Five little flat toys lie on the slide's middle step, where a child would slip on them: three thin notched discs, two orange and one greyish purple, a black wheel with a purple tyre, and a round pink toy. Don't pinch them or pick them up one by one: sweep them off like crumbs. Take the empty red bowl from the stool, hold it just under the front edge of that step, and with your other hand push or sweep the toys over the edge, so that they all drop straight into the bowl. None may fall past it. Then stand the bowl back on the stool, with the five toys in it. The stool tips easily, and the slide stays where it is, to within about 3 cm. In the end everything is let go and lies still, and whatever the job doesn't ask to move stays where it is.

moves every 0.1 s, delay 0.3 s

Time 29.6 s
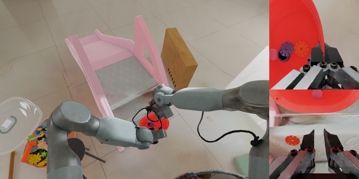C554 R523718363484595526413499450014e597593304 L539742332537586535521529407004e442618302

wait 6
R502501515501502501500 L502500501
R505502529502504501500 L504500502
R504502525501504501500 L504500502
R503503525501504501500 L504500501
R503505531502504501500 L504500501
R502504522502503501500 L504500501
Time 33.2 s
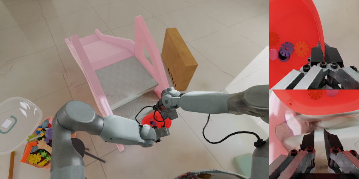C554 R534722370485593535407500462014e604597303 L543742335537586535521529407004e445619303

R499493498
R499493498
R499496498
R499499498
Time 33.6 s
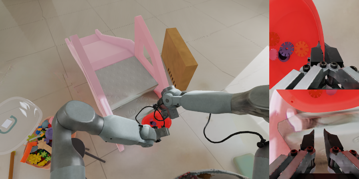C554 R534719370485593535407499462014e605596302 L543742335537586535521529407004e445619303

R498500498
R498500498
R499500498
hold
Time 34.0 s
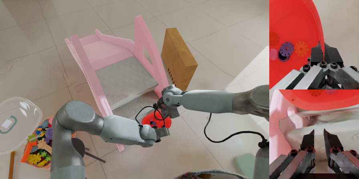C554 R534719370485593535407499462014e606596302 L543742335537586535521529407004e445619303

hold
hold
hold
R500494500 L496497486
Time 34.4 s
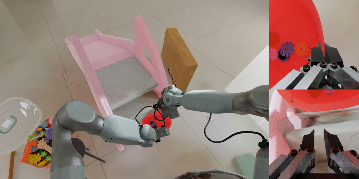C554 R534718369485593534408499462014e606595301 L542742334536586536521530407004e444618302

R500489500 L491494472
R500486500 L489493461500502500497
R500491500 L493495474
R500492500500500500507 L488493478
R500490499499500500508 L480488479500502500497
R500487499500500500506 L475486472499503501497
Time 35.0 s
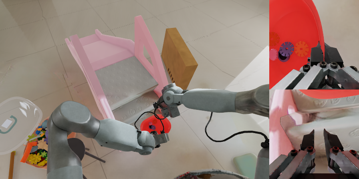C554 R534714369485593535407499462014e606593300 L540740324537586535520529406004e440617301

R500492500 L486492480e492484497
R500494499 L485491483500503500497e492481496
R500492499 L477487482501504500497
R500489499 L470485478500504500497
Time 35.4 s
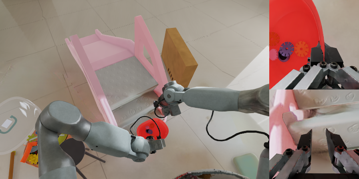C554 R534711369485593535407499462022e607591299 L533736316537586534518529406004e434613299

R500493499 L483490483499503500497
R500493499500500500507 L482490485499503500497e489479492
R501492498499500500507e498489497 L476486485500505500497e483474488
R500490499500500501505e498488496 L470485482500505501497
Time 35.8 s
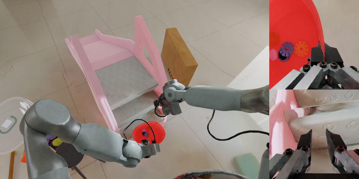C554 R534707369485593535407499462022e608589298 L525731309539586532514529405004e427605295

R500492499 L471485481500505500497
R500493497 L471484481500506500497
R500493498 L469484482499505500497
R501496499 L480489488499503500497
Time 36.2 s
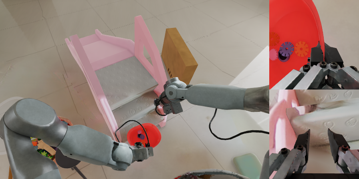C554 R535704368485593535407499462028e608586297 L514724303541586530505530405004e419595288

R501496499500500500505 L479489489500503500497
R501494498500500500505e497491498 L475485486500505500497
R500493498e496489497 L470484485500505500497
R500494498 L470483486500506500497
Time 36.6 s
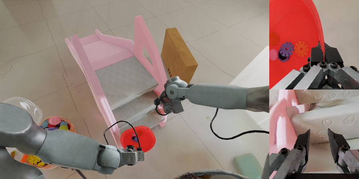C554 R535702368485593535407499463029e608584296 L506720298543586527500530405004e411587279

R500495498 L469483486499505500497
R500495498 L471483487500504500497e476481454
R500495498 L471483488500504500497e478484452
R500496498 L471482487500504499497
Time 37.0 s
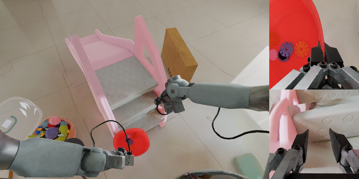C554 R535699367485592535407499463032e608581295 L494713292545586523492529405004e403578264

R501496498 L470481489500504500497
R501497499e495492499 L481488492
R500498499499500500505e494491499 L481488494501501500497
R500497499500499499505 L476485489500502499497
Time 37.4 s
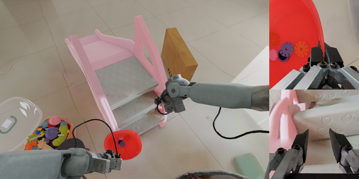C554 R535697367485593535407499463032e608580294 L482706287546587520485529405004e397570246

R500496500 L471482489500502500497
R500498499 L481489495
R500499498 L480490496
R500499498 L473487493500499499497
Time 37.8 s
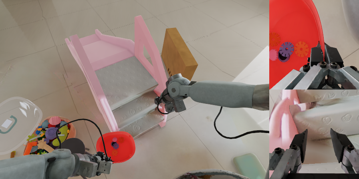C554 R536696367485593535407499462037e607578294 L473700283547586518482530406004e399563234

R501498499 L465486494
Re495493499 L477491497
R501499499e494492498 L476493498500496501497
R500498499 L471491496500494500497
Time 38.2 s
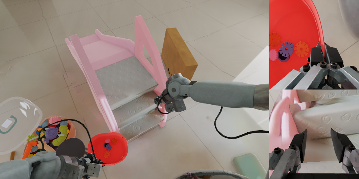C554 R536695366485593535408499462037e607576293 L463696280547586519483530406004e404555224

R499498499 L465491496500494500497
L464494498500491500497
R499499499 L462496501500488501497
L465496501500488500497
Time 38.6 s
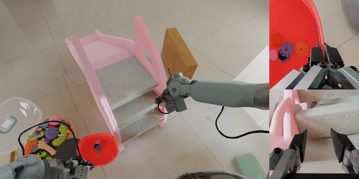C554 R536694366485593535407499462037e606575293 L453692278546586521488530405004e409550218

R500499499e495493499 L467498503500485500497e502499485
R500499498e494493498 L465501504500482500497e501500486
L468502505500481500497
R499500499 L471503506500481500497
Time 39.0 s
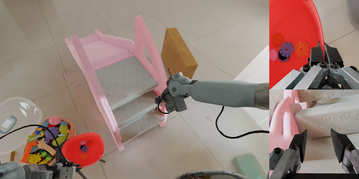C554 R536694366485593534407499462037e606574292 L437691278540586530509529405004e412547213

L484502504501489500497
R499500500 L487503504500491500497
R499499500 L486503506500489500497
Re495494499 L487503504500490500497
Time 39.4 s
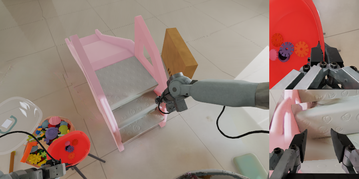C554 R536694366485593534407499462037e605572292 L428692280533586538527530408004e413547211

Re494494499 L494507500500495500497
L499510499
L501510498
L500509499
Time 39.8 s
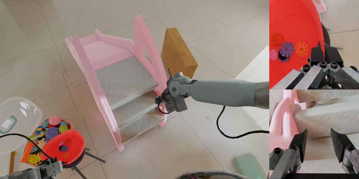C554 R536693366485593534408499462037e604572292 L423693282528586542538530412004e412547211

L500507499
L500506499
L500507499
Re494494499 L500507499
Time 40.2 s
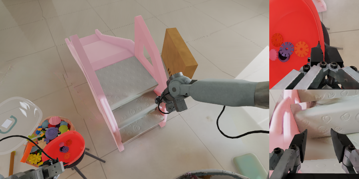C554 R536694366485593534408499462037e603571292 L423696282528586542538530412004e409550212

Re495495499 L500505499
L499502499
L499502499
L500502499
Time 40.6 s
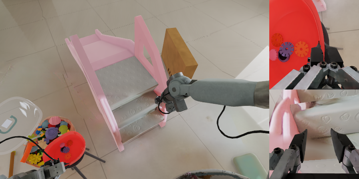C554 R536693366485593534408499462037e602570292 L423698282528586542538530412004e407551213

L500501498
L500501498
L500501498
hold
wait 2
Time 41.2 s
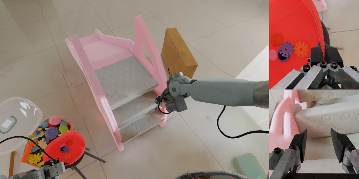C554 R536694366485593534408499462037e602570292 L423698282528586542538530413004e407551213

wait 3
L500501499500500500531
L500501499500500500531
L500500500500500500526
L501499501500500500510
hold
L500499502
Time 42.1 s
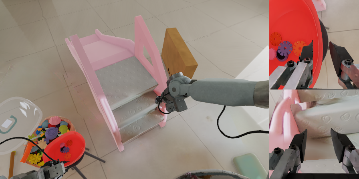C554 R536693366485593534408499462037e602570292 L423699281528586542538530412032e407551213

hold
hold
L496487494500500500505
L491474488500500500505
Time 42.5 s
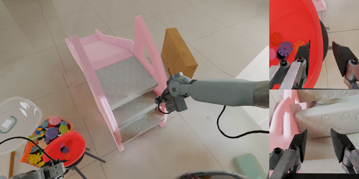C554 R536693366485593534408499462037e602570292 L423698281528586542538530412034e411549211

L486462482500500500509
L484456479500500500507
L488473488501499501505
L494492498e506498488
Le498502493
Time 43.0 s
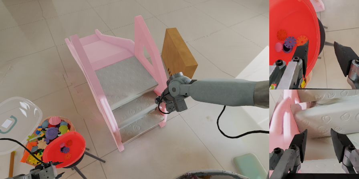C554 R536693366485593534408499462037e602570292 L419685275529586541537529412042e418543208

hold
hold
hold
hold
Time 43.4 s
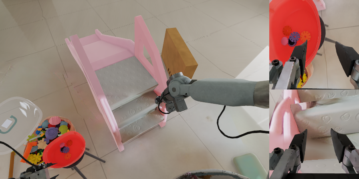C554 R536693366485593534408499462037e602570292 L418683274528586542538530413044e424540204

hold
hold
hold
hold
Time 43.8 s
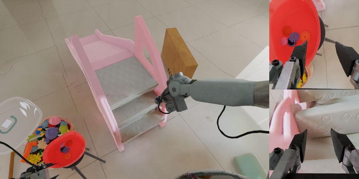C554 R536693366485593534408499462037e602570292 L418683274528586542538530413044e423541204

hold
hold
hold
hold
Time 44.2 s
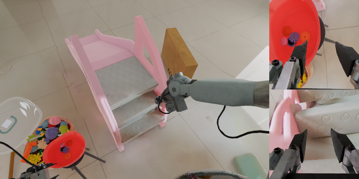C554 R536693366485593534408499462037e602570292 L418683274528586542538530413044e423541204

hold
hold
hold
hold
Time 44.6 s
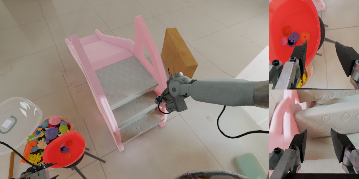C554 R536693366485593534408499462037e602570292 L418683274528586542538530413044e423541204

done
